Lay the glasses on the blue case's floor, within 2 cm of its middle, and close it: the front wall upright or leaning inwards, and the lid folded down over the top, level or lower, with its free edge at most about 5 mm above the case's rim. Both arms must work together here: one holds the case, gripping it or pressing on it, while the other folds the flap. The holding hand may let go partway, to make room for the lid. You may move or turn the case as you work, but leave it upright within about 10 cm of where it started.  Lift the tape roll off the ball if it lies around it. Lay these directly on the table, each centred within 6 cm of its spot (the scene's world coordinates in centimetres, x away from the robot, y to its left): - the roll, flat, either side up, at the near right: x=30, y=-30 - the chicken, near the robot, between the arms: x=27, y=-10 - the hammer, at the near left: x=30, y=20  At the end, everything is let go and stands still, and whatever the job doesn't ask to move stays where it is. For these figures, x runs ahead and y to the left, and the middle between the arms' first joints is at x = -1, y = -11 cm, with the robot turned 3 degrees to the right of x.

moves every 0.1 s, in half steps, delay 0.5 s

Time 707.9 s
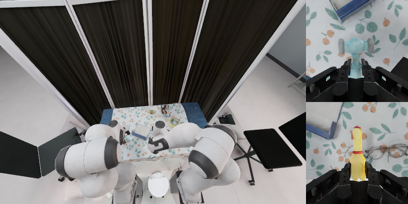C550 R503761345492600498600508501029e557614287 L428764351501600500562499421023e443613282

R471556497499502502490 L485534522500506500490
R473548504 L485536522502506501490
R474540507 L487536520502506501490
R475530508 L488534518
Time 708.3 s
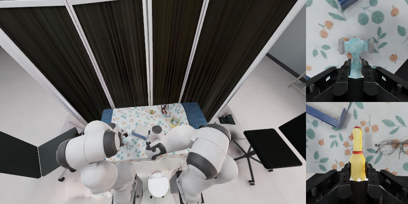C550 R497764339491600500599509507029e553614289 L424771349500600500562500422023e439614289

R478528508 L491528518
R481526508 L491520521
R481528508 L492514522
R482530506 L492512522
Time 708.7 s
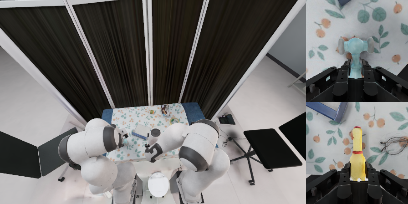C550 R496771337491600499599509509029e547617295 L423774349501600500561500421023e437615295

R484530507 L493510518
R482524509 L496510512
R484518510 L501508506
R484514510 L503504503500500500534
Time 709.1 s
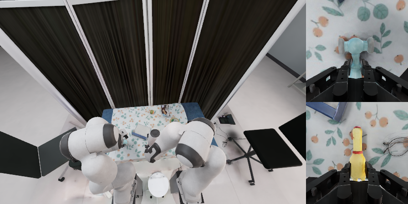C550 R495774337492600499599509509029e545618298 L423776349501600500561499421023e435617298

R486510512 L504500501500500500534
R486510512 L504496498500498500534
R488510508 L504496498500498500524
R492510507 L504496498500500500512
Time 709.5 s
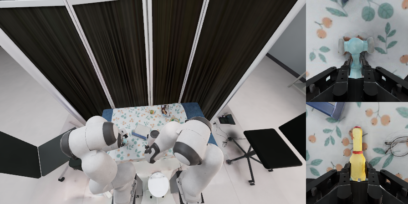C550 R495777336492600499599508508029e543619300 L421778351500600500559500419023e434617301

R498508506 L504496498
R502504504 L504496498
L503496497
R503496503 L501496498
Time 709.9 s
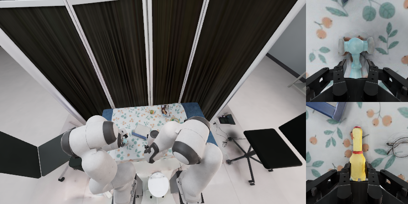C550 R493777337491600499599509507029e542620301 L421778351500600500559500420050e434618302

R502496501 L500496497
R500496500 L500496497
R501496498 L500496497
R500496497500498500533 L500496497
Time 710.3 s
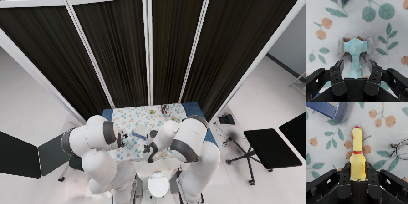C550 R493779338490600499599510507029e540621303 L422778351500600500559500419056e434618302

R500496497500498500533 L500496497
R500496497500498500533 L500496497
R501496498500500500526 L500496497
R501496498500500500514 L500496497
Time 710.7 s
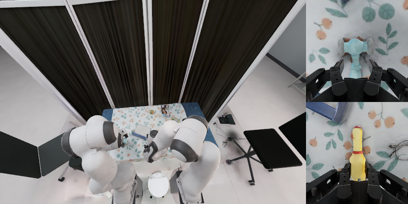C550 R493779338490600499599510507029e540621303 L422778351500600500559500419056e434618302

R501496498 L500496497
R501496498 L500496497
R501496498 L501498496
R503496500 L501498496
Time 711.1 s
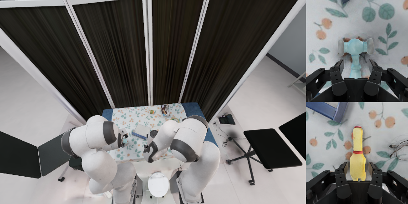C550 R493779338490599499599510507054e540621303 L422778351500600500559500419056e434618302

R503496500 L501500496
R503496500
R503496500
R501496498
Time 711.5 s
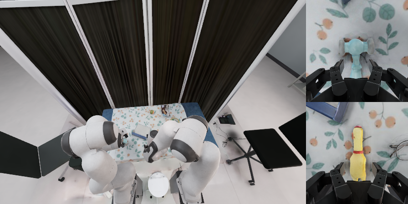C550 R493779338490599499599510507062e540621303 L422778352500600500559500419056e434618302

hold
hold
hold
R504500498
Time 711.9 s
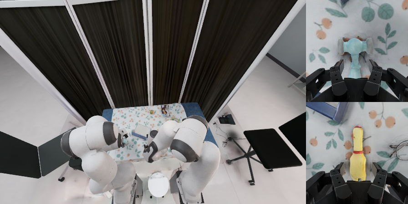C550 R493778338490599499599510507062e540621303 L422778351500600500559500419056e434618301

R504500498
R504500498
hold
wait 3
R500472500 L500472500
